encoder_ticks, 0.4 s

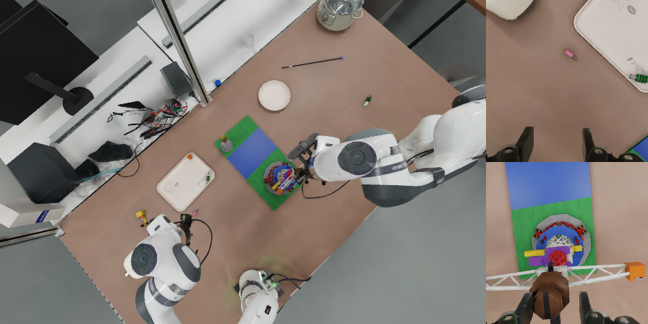R joints 33 7 29 -85 -5 92 68, 301 -10 438, 1 0 -100, -8 -100 0, 44. L joints 16 -22 -20 -129 -10 108 -46, 441 473 343, -2 -3 -100, 74 -68 1, 45. Camera 409 205 1181, 10 -9 -99, -68 -74 0
2425,2130,2375,1083,1991,3100,2825,44,2230,1798,1819,585,1935,3277,1530,45

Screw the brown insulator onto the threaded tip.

2409,2131,2388,1074,1997,3126,2794,0,2230,1798,1819,585,1935,3277,1530,46
